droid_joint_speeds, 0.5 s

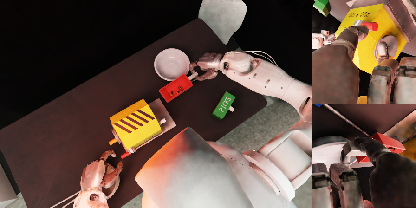R joints -2 -67 77 98 -108 7 7, 400 -350 88, 7 35 -93, -98 18 -1, 14, tips -49 -82 194, -46 -103 195, -28 -77 96, -8 -81 89, 10 -88 81. L joints 40 -89 15 128 -90 -19 -5, 304 153 128, 4 -64 -77, 100 6 0, 27, tips -52 75 195, -51 110 195, -29 79 95, -10 81 92, 9 87 81. Camera 188 45 1038, 22 -17 -96, -61 -79 0

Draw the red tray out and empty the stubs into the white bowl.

[0.16, -0.05, 0.01, -0.15, 0.04, 0.11, 0.15, 1.00, 0.000, 0.000, 0.000, 0.000, 0.000, 0.000, 0.000, 0.000, 0.000, 0.000, 0.000, 0.000, 0.000, 0.000, 0.000, 0.00, 0.00, 0.00, 0.00, 0.00, 0.00, 0.00, 0.70, 0.000, 0.000, 0.000, 0.000, 0.000, 0.000, 0.000, 0.000, 0.000, 0.000, 0.000, 0.000, 0.000, 0.000, 0.000]
